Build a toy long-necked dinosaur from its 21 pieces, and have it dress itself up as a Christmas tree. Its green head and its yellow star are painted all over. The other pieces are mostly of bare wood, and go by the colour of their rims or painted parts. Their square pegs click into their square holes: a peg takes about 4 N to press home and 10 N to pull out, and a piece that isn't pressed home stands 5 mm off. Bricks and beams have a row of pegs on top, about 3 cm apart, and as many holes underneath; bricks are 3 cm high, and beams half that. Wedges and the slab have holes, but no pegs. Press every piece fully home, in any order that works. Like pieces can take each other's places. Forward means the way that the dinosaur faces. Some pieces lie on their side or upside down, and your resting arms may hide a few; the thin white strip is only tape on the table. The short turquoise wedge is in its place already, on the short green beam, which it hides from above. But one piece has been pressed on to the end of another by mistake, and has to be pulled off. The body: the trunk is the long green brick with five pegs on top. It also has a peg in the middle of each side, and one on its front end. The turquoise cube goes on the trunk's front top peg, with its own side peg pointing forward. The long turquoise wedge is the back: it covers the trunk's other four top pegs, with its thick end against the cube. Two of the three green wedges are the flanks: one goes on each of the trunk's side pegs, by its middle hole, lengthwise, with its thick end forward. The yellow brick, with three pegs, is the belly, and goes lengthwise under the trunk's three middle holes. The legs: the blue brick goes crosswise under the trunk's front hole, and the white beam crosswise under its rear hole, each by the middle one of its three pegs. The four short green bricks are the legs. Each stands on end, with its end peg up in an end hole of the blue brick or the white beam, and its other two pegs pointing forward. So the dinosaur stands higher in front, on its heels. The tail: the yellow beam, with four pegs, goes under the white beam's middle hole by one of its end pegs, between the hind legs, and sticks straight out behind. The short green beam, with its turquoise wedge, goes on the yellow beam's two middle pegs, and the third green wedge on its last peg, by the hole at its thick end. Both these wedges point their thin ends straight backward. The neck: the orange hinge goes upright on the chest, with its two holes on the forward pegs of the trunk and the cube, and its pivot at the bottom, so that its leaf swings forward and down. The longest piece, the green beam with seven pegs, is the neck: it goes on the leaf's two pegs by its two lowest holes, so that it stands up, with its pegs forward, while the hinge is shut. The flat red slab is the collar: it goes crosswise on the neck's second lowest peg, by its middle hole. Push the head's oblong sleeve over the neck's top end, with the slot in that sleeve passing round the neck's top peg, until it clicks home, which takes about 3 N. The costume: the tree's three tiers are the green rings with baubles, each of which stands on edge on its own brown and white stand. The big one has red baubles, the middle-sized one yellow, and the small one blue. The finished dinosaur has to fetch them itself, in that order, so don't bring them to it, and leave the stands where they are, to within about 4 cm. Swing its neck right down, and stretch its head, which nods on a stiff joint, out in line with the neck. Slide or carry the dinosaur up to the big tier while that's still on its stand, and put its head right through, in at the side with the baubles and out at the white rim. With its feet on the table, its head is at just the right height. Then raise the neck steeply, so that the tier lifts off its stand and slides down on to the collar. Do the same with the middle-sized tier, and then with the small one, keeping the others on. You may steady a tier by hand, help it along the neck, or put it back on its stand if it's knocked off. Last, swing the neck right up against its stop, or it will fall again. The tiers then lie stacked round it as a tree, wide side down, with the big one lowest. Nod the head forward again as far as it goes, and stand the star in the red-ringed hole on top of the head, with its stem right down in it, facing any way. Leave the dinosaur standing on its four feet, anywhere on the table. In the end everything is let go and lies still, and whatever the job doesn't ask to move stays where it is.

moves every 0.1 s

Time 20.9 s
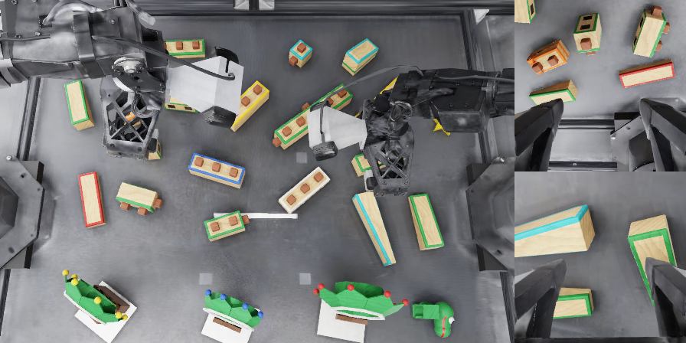C573 R545686304503599484488517598056 L460643313482598508491507401056

R459508497511453501500
R462508495510458501500
R470507496508469501500
R476505496506477500500
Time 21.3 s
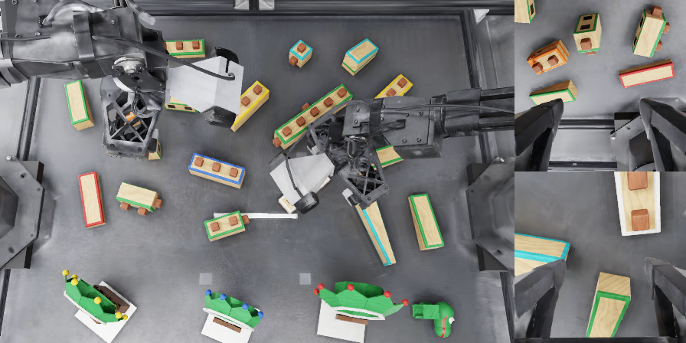C573 R533689303507600497444507583056 L460644313482598508491507401056

R486502498504487500500
R493500499502494500500
R497500500
R497500500
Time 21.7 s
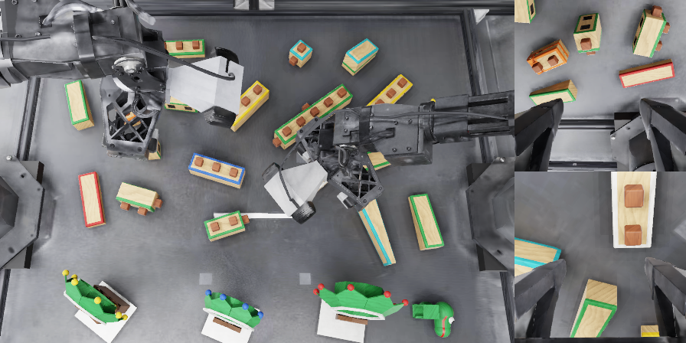C573 R531689303508600499439505579056 L460644313482598508491507401056

R498500500
R497499500
R498500500
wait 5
R490503501499499504500
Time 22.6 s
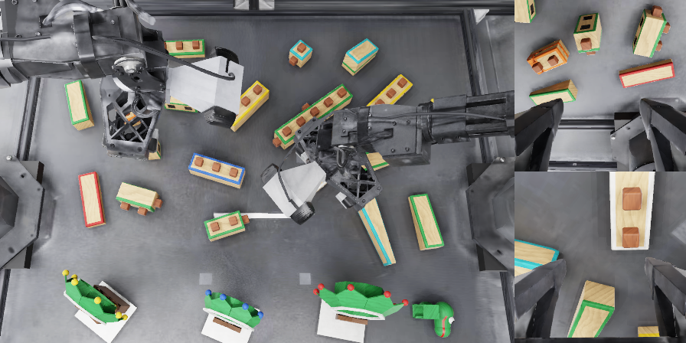C573 R530689303507600500437505578056 L460644313482598508491507401056

R481506503499499508500
R483516502499500507500
R488523503499501505500
R495526502
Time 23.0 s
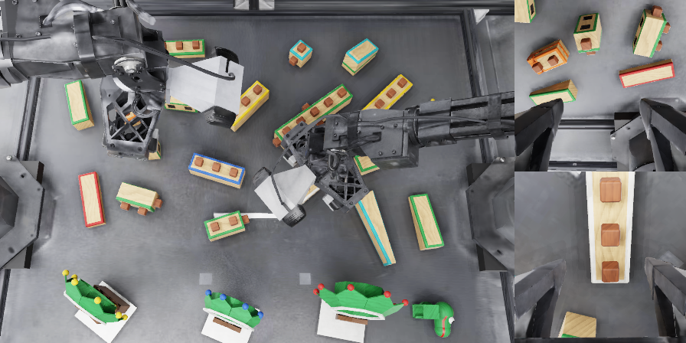C573 R524695303499600499436500577056 L460644313482598508491507401056

R500526503
R505518503499501499491
R505509503499501499491
R506504503500502499494
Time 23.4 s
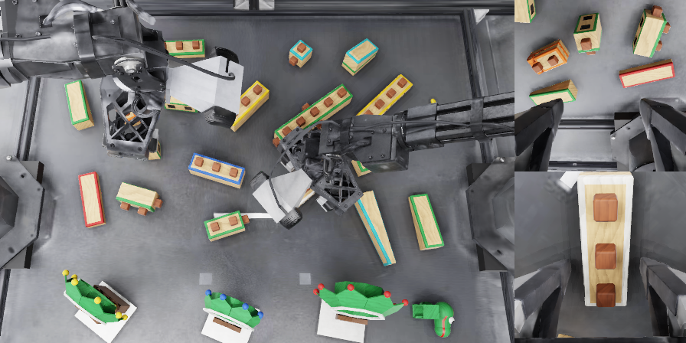C573 R523699303498600499435500576048 L460644313482598508491507401056

R506503503
R506503503
R506502502
R505502502500502499492
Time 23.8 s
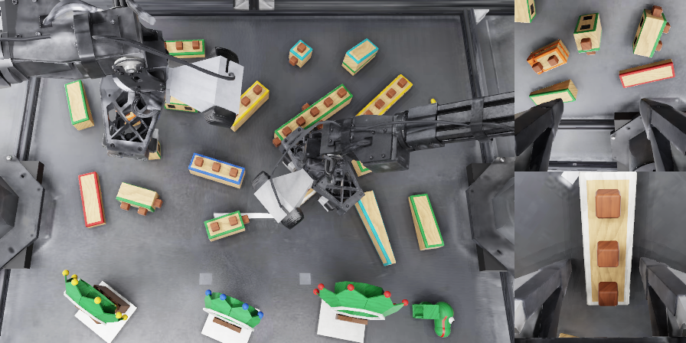C573 R524700303499600499436500577047 L460644313482598508491507401056

R503501501500501500492
R502500501500500500495
hold
hold
hold
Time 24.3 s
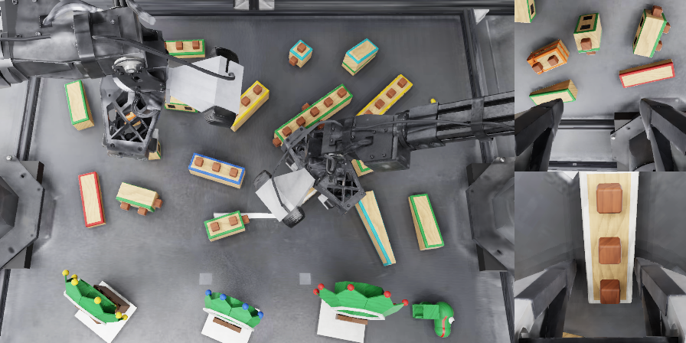C573 R525700303499600499436500577041 L460644313482598508491507401056

R499499500500500500460
R500499500500500500460
R499499500500500500470
R499499500500500500470
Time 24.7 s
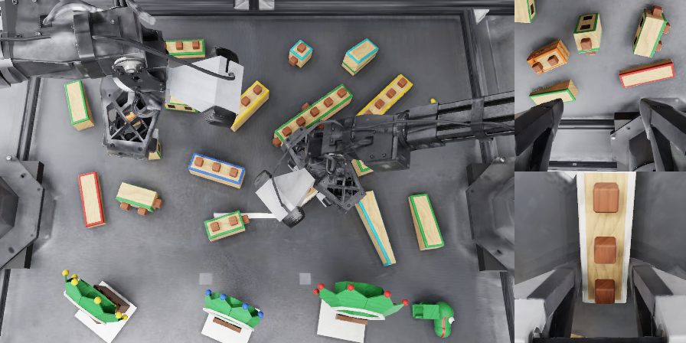C573 R525700303499600499436501577031 L460644313482598508491507401056

R499499500500500500470
R500485500
R501470500
R506452499
R511441498
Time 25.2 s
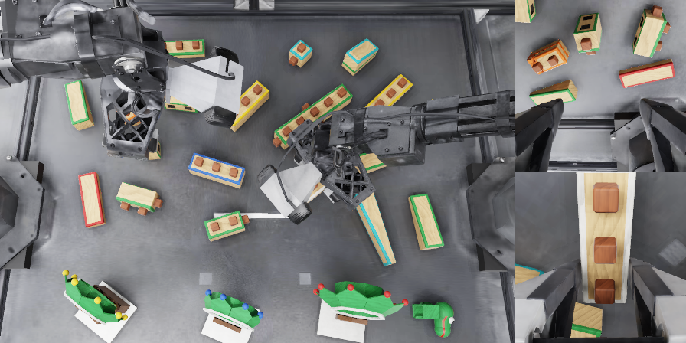C573 R528690303501600499436502577031 L460644313482598508491507401056

R516443499500502502490
R519450500500503502490
R528461511500513501490
R536468521500522500490
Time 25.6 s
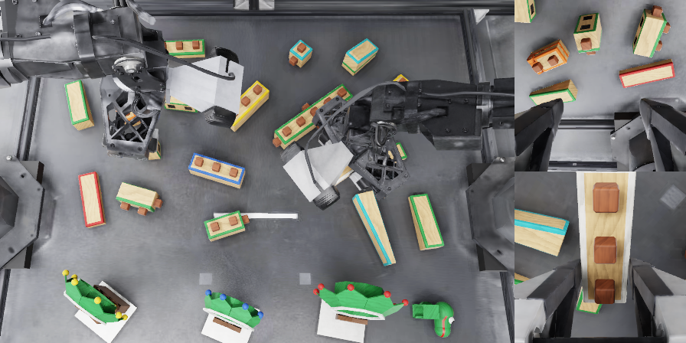C573 R535673305499600499444500583031 L460644313482598508491507401056

R547478532499533499490
R555485537499541498490
R556493537499545498490
R553497533499545498490
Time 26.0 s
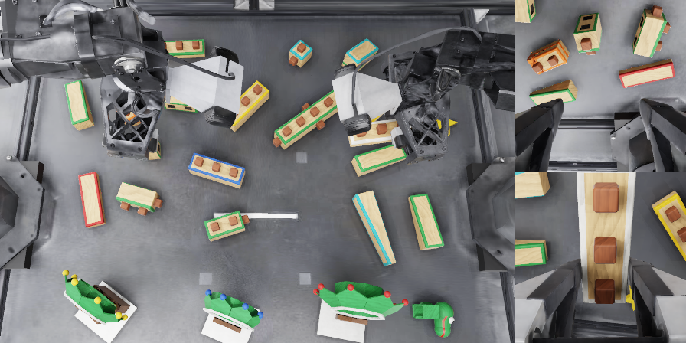C573 R554667317499600499491501600031 L460644313482598508491507401056

R546504534499547498490
R542509538500550498490
R536515539500548498490
R531518538500545498490
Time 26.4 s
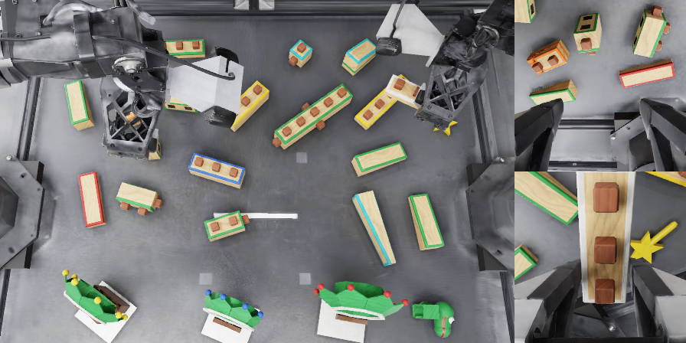C573 R569669330500600500551500586031 L460644313482598508491507401056

R520526533499534498490
R511532529499525498490
R499540523499513499490
R492545519499505499490
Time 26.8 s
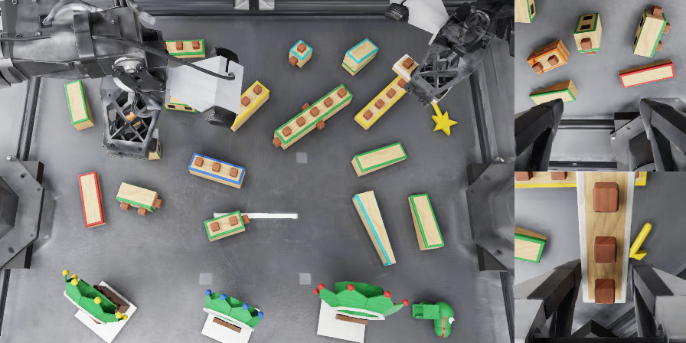C573 R572679340500600500573500569031 L460644313482598508491507401056

R491541514
R493534510
R497521505
R499512502
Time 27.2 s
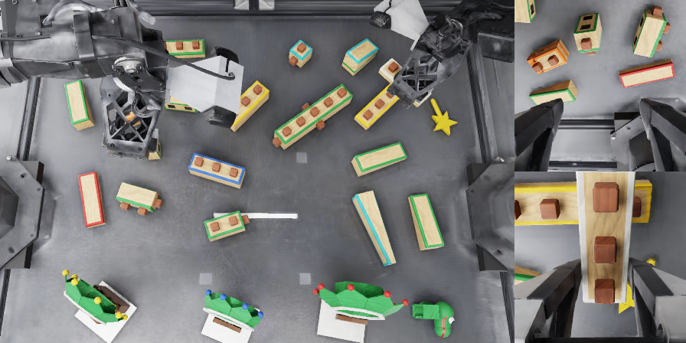C573 R569687343500600500573500568031 L460644313482598508491507401056

R501507500
R501506500
R501505500
R501505500
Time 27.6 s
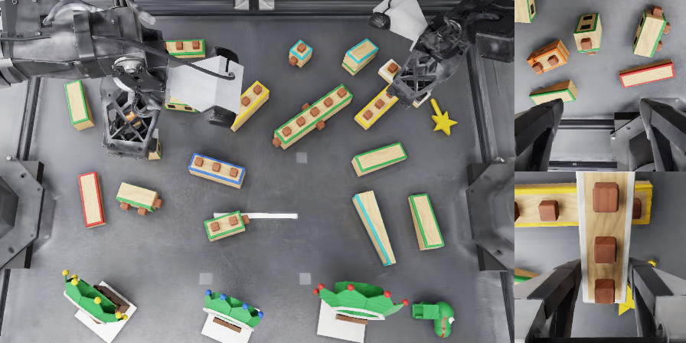C573 R569688343501600500573500568031 L460644313482598508491507401056

R501504500
R501502500
hold
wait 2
R502503505500499501490
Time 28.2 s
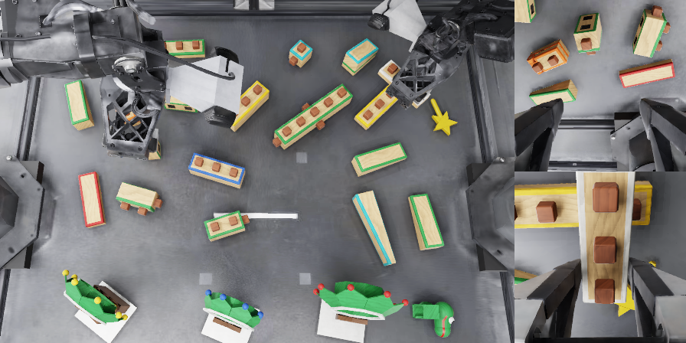C573 R570689343501600499573500568031 L460644313482598508491507401056

R504505508
R506505510501498501490
R504504508
R503503507
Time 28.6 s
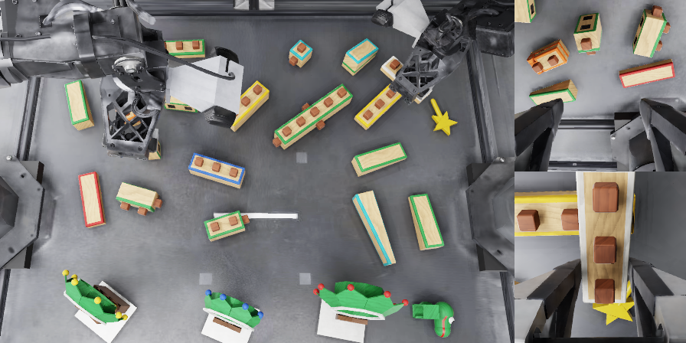C573 R571690346500600500573500569031 L460644313482598508491507401056

R502505504500498501490
R502506504
R501507503
R501506502500498500490
